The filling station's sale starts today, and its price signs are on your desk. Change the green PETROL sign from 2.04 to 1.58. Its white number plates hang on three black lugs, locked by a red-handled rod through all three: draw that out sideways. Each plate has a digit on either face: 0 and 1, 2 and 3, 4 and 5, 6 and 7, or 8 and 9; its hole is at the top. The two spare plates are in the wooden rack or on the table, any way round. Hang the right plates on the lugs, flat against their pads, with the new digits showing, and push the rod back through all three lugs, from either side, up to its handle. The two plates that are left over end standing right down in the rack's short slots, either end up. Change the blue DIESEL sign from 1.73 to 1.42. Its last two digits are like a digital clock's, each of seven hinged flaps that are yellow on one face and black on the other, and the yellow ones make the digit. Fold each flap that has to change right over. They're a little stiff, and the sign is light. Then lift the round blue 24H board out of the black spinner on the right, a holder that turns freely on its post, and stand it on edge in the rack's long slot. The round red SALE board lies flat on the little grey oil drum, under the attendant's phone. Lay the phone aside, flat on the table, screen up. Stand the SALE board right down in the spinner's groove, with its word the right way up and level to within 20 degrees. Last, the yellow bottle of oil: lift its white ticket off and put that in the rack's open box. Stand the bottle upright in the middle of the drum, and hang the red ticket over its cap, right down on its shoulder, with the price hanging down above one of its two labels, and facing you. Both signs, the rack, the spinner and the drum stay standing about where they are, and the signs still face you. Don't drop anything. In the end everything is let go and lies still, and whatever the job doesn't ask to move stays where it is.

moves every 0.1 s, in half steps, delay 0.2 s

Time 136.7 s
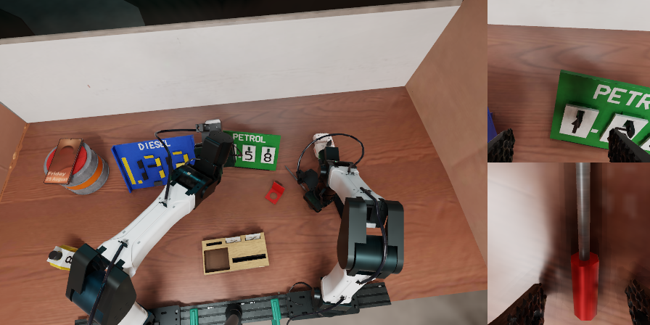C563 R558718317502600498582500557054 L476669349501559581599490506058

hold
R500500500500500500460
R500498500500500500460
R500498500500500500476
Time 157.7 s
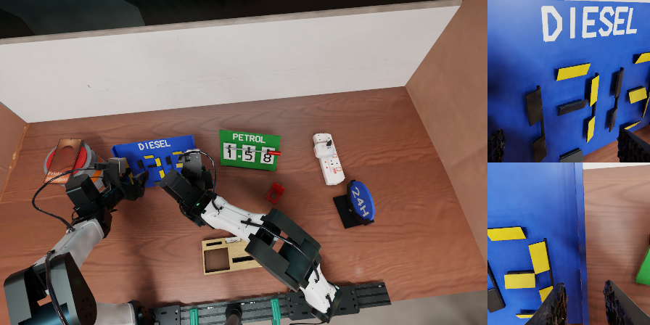C563 R457690344489549586599500513026 L411690337533544584594477475070

R493516525 L514532516492500497500
R485500523 L511532513492500497500
R482490522 L509524513
R484486520 L507522511
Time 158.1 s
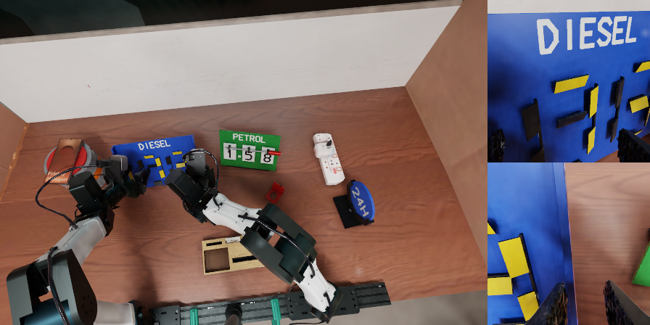C563 R459696347491551585599498511026 L412689340532543584594479474070

R484486520 L507526511
R484488522 L507532513494500497500
R483488524 L509536513494500497500
R484486518 L507534509492500497500
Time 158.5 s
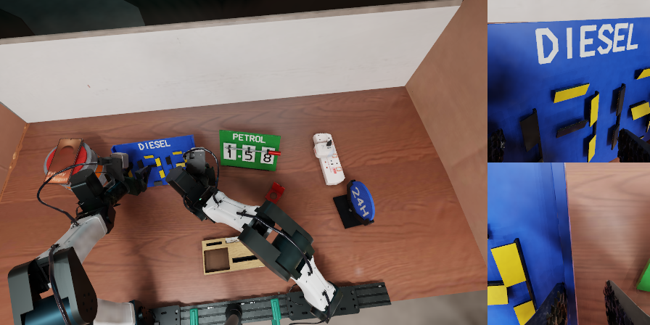C563 R458697349491551585599499512026 L412689342532542585594479474070

R487484513 L506532505492500497500
R485480508 L504526502494500497500
R485480508 L506528501492500497500
R485480508 L506530501492502497500
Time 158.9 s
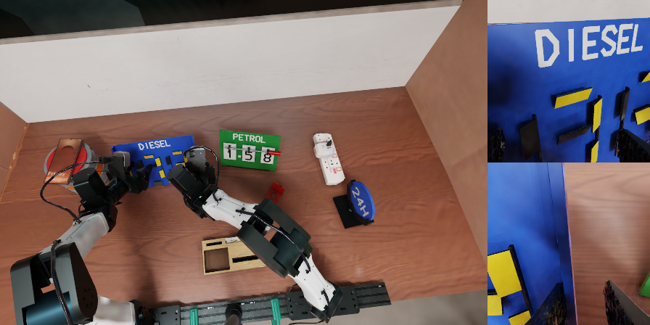C563 R458698351491551585599499512026 L413689343532542585595480475070

R485480508 L506530501492502497500
R489484507 L504524498494502497500
R494492503 L504512498
R496496502 L504506498
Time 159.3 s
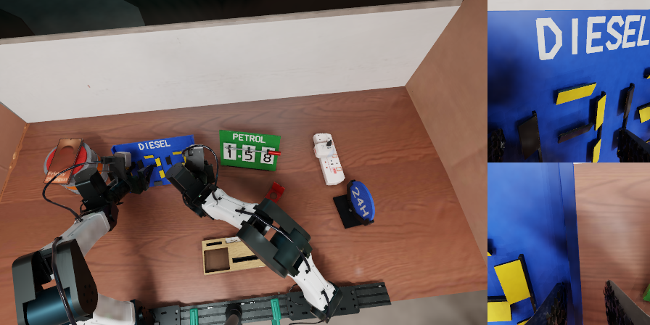C563 R457696352489550586599500512026 L413692343532543584594478475070

L504504498
L502504498
hold
hold
